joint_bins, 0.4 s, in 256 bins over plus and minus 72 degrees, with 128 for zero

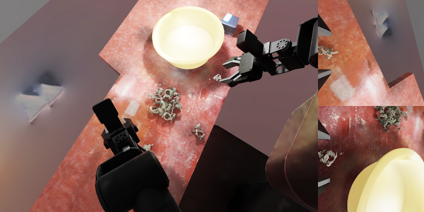R joints 54 -22 -1 -132 -9 33 5, 189 -239 41, 58 19 -79, 32 -95 0, 61. L joints 9 20 -19 -118 15 59 4, 378 122 44, 57 -25 -78, -41 -91 0, 53. Camera 161 208 711, 21 -31 -93, -83 -56 0

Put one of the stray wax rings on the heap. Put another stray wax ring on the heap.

121 129 132 135 129 128 127 146 124 127 126 137 127 123 127 126
